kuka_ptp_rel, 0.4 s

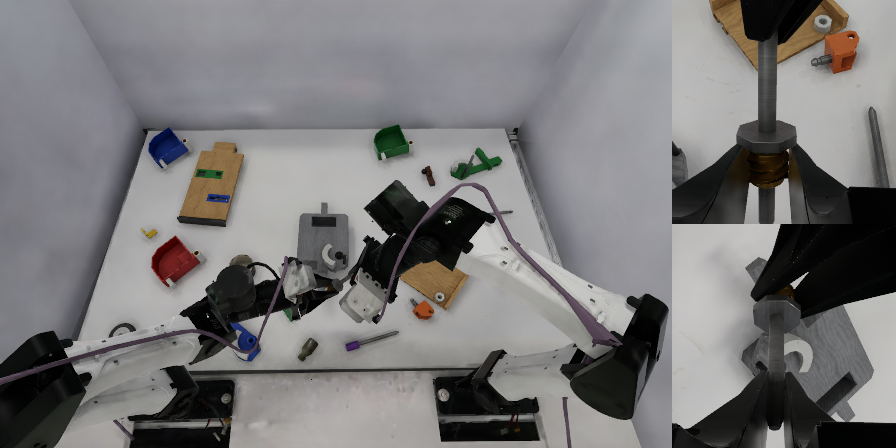R joints 46 79 74 -61 -30 -101, 182 -36 203, -12 60 -79, 48 74 48, 8. L joints -49 65 17 40 23 7, 178 5 155, 30 -95 -11, -95 -30 -7, 20. Camera -109 9 852, 53 -2 -85, -2 -100 1

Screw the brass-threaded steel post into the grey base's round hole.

R: PTP_REL {A1 0.24, A2 -0.16, A3 -0.09, A4 0.05, A5 0.41, A6 0.29}
R: GRIP(0.0)
L: PTP_REL {A1 0.16, A2 0.16, A3 0.19, A4 -0.35, A5 0.44, A6 0.16}
L: GRIP(37.1)
